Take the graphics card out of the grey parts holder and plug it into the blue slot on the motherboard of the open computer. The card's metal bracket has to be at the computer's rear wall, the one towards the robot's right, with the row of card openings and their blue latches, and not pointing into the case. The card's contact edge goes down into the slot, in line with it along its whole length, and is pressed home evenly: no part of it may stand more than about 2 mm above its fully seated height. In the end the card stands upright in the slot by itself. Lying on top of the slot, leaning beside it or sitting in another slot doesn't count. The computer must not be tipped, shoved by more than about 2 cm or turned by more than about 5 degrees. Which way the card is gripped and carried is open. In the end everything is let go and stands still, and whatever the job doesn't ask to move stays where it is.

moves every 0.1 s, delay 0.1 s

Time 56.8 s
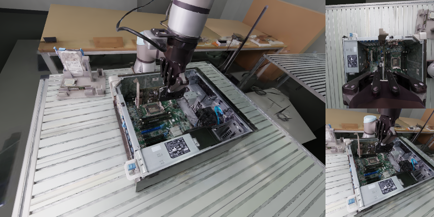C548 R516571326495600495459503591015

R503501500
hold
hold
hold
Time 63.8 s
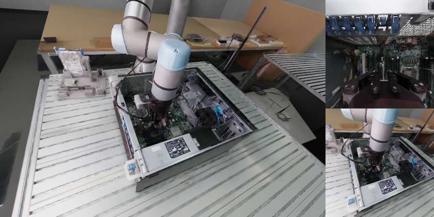C548 R510615323495600496458501591015

hold
hold
hold
R499500500
hold
R499501500
hold
R499502500
R500502500
R500502501
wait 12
R500501501500500500515
R500501501500500500515
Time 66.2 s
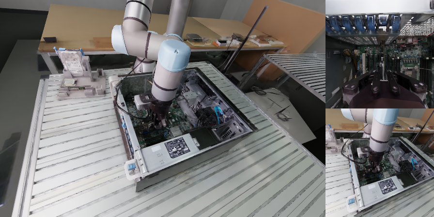C548 R510615323495600496458502591015

R500500501500500500515
R500499501500500500515
R500493501500500500513
R500487502
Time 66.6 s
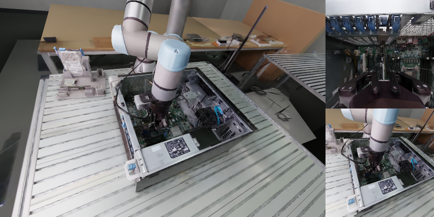C548 R510615323495600495458502591030

R500487501
R500484501500500500514
R500482501500500500514
R501479501500500500514
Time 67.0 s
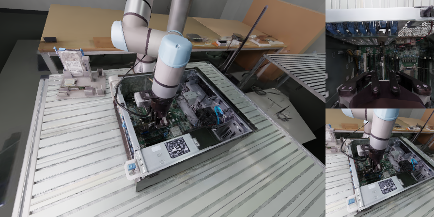C548 R510612323495600495458502591030

R501477501500500500514
R501478501501500500506
R502478502501500499527
R502478502501500499527
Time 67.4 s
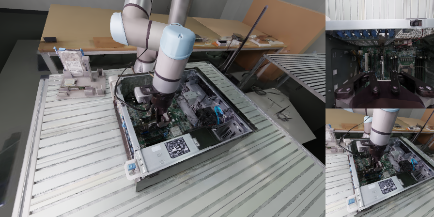C548 R510607323495600495458502591044

R503477503500500500527
R503476503500500500527
R503476503500500500517
R503475503
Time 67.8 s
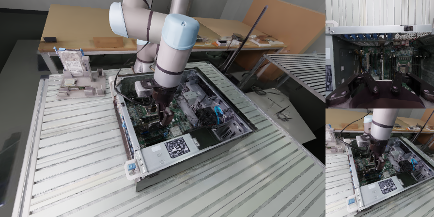C548 R511601323495600496458502591071

R503475502
R503480502
R503480502500500500518
R504480503500500500518
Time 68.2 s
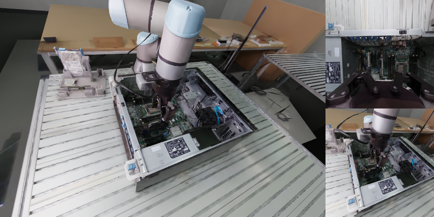C548 R512595323495600496458502591071

R504479503500500500518
R505477503500500500518
R504481503500500500508
R503486502
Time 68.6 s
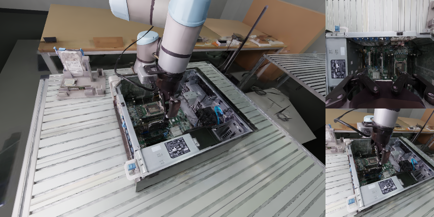C548 R513590324495600495458502591089

R502492502
R501496502
R501498501
hold
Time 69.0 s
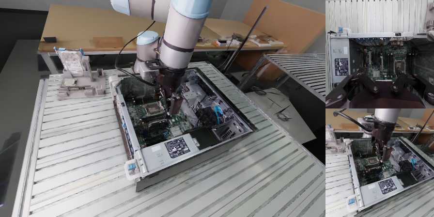C548 R513588324495600495458502591089

hold
hold
hold
hold
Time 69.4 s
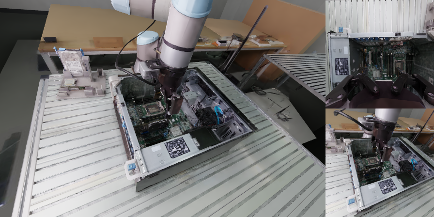C548 R513588324495600495458502591089

hold
hold
hold
hold
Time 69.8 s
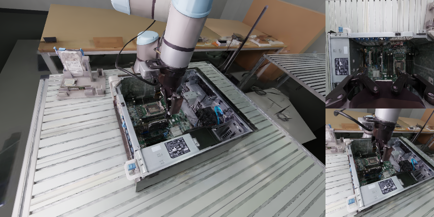C548 R513588324495600495458502591089

hold
hold
hold
hold
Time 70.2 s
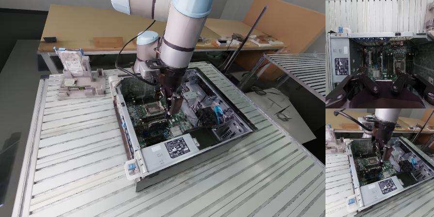C548 R513588324495600495458502591089

hold
hold
hold
hold
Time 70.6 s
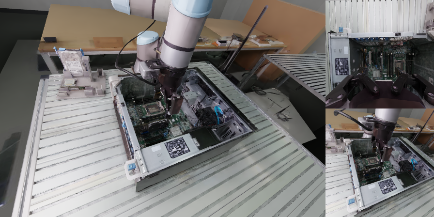C548 R513588324495600495458502591089

done
